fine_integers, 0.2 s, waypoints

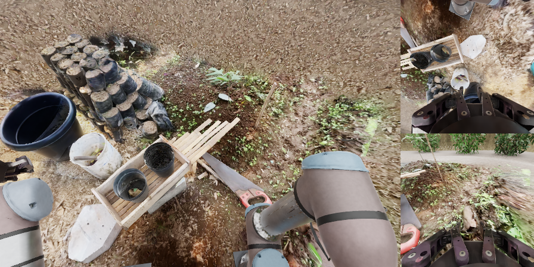R 271 -626 144, 70 -7 -71, -10 -100 -1, 52. L 314 460 538, 41 10 -91, -38 92 -7, 40. Camera 4 -24 1112, 56 -6 -83, -12 -99 0
27074,-62601,14404,28692,-1453,11896,5166,31439,45972,53775,-5538,26476,170,3955

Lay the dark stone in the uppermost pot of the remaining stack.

27051,-62800,16804,28564,-1661,11822,1094,31376,45975,53760,-5489,26472,125,3985
